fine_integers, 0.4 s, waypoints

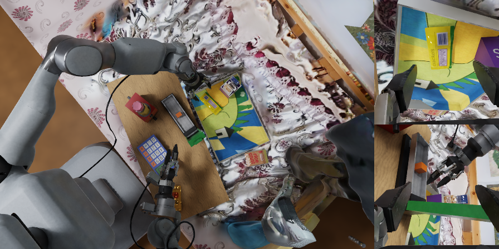R 361 -29 246, 69 64 -35, 47 -2 88, 73. L 598 67 102, 10 -49 -87, 99 10 5, 64. Camera 438 -45 1390, 2 5 -100, 78 -63 -1
36066,-2938,24637,13141,19837,16029,7278,59752,6685,10230,18165,19835,-4258,6370

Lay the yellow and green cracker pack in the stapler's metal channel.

36075,-2918,24661,13141,19842,16028,7164,60283,2633,3666,18236,19914,-4264,6487
